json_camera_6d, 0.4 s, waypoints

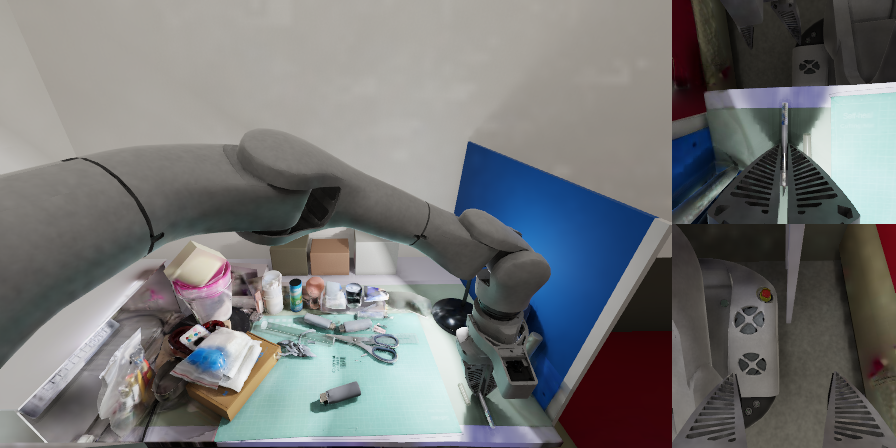R 338 613 462, 2 69 73, 100 -1 -1, 119. L 292 336 552, 14 85 51, -99 9 12, 5. Base. Camera 574, -2 -89 -45
{"right": {"position": [0.338, 0.613, 0.462], "rotation": [0.001, -0.725, 0.688, 1.000, -0.011, -0.012], "gripper": 0.119}, "left": {"position": [0.292, 0.336, 0.552], "rotation": [-0.054, 0.521, -0.852, -0.988, 0.094, 0.119], "gripper": 0.005}, "base": [0.000, 0.000, 0.000]}

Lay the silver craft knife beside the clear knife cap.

{"right": {"position": [0.338, 0.613, 0.462], "rotation": [0.000, -0.725, 0.689, 1.000, -0.010, -0.011], "gripper": 0.119}, "left": {"position": [0.293, 0.340, 0.555], "rotation": [-0.055, 0.524, -0.850, -0.988, 0.093, 0.122], "gripper": 0.000}, "base": [0.000, 0.000, 0.000]}
